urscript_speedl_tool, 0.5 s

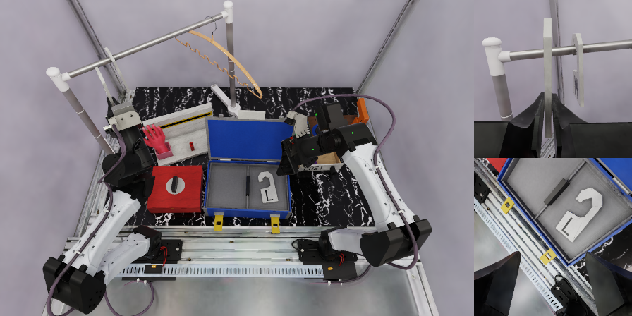R 157 704 380, -65 74 19, 66 42 62, 76. L -322 500 458, -41 -50 76, 85 10 52, 7. Camera 947, 0 86 50, 100 0 0

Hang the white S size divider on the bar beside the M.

speedl(in_tool([0.000, 0.000, 0.000, 0.00, 0.00, 0.00]), a=5) # right
rq_move(27) # right
speedl(in_tool([-0.011, 0.000, 0.032, 0.04, -0.01, -0.01]), a=5) # left
rq_move(255) # left
